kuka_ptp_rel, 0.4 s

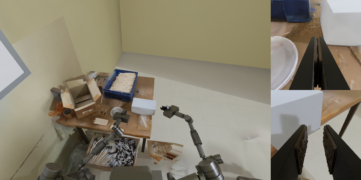R joints 121 -76 -86 -59 85 44 -58, 724 -338 92, 70 56 -44, 63 -78 0, 19. L joints 52 119 -72 -74 25 49 -39, 664 56 108, 83 -28 -48, -31 -95 3, 0. Camera -118 -5 1234, 70 -3 -71, -3 -100 2

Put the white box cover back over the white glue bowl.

R: PTP_REL {A1 3.61, A2 0.15, A3 1.31, A4 6.47, A5 3.65, A6 2.63, A7 -6.61}
R: GRIP(5.4)
L: PTP_REL {A1 -6.84, A2 0.24, A3 0.29, A4 7.79, A5 0.68, A6 1.36, A7 -5.72}
